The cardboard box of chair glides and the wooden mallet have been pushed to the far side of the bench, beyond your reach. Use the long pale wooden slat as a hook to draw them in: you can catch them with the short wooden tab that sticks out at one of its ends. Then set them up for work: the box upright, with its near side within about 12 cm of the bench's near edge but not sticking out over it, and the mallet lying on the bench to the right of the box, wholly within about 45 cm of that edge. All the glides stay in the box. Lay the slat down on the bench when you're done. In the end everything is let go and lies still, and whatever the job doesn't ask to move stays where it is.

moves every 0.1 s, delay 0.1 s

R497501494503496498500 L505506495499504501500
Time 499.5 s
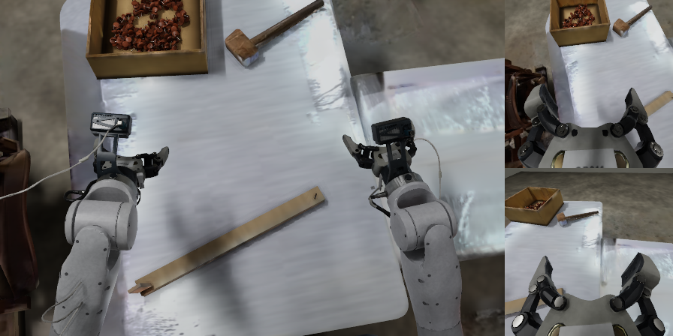C569 R564749372476526594597501524127e597775248 L445741356503557582600501496126e420749243

R494503487505493495500 L511511491498507501500
R492507479507490492491 L516518485496511502492
R489508474509487490491 L519522482496514503492e485495485
R488510472509486490489 L520524481495514503489e482493484
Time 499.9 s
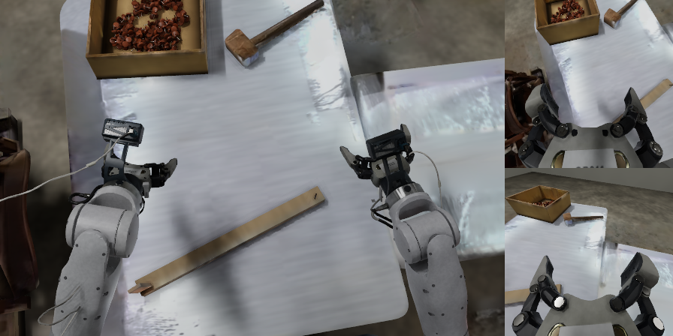C569 R561749366467519592593490535122e602775242 L450746352512560579599502484122e419750241

R488510472509486490493 L520526480495514504494
R489509472509486490491 L522525480495515503491
R489510472509486489493 L521526480495515503494
R489510472509486489491 L520525481495514503491
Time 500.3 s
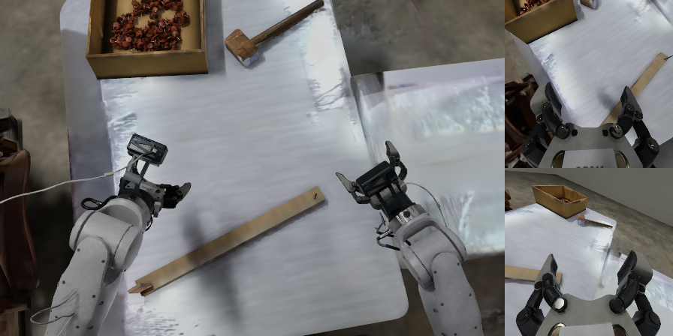C569 R555752355451512586581472551110e612772231 L459755345525565571593504463111e414748236

R489510472509486489493 L521525480495514503494e489492493
R489509472510486490490 L522525480495515503491e489491495
R489509472510486490493 L520526480495515504494
R489510472509486489491 L521524481495514503492
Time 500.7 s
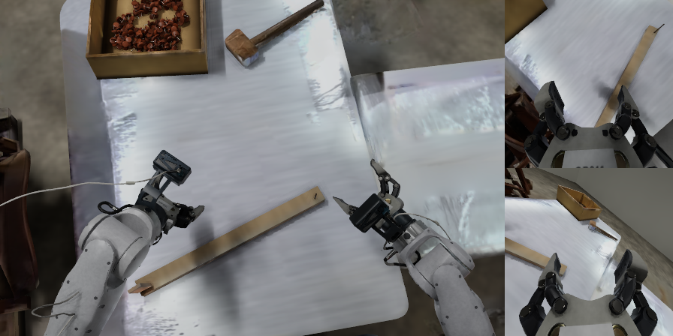C569 R551755343435507576564452560099e621767224 L468765337537571560583505444101e412747233

R488509473509486489494 L521524481495514503494
R488509473509486490491 L521525480495515503491
R488509472509485490493 L521525480495515503494e498496504
R489509474508487490490 L520522482496513502491e498496505
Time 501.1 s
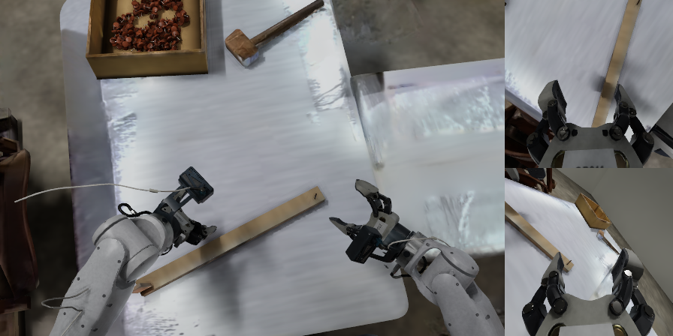C569 R546757332422508562544435562089e628761221 L476775329545576547569504428092e412746233

R492508479507489492493 L516519485496511502494
R493505483506491494500 L513515488497509502500
R496504491503495496500 L508508494498505501500
R496504492502496497494 L507507495499504501494
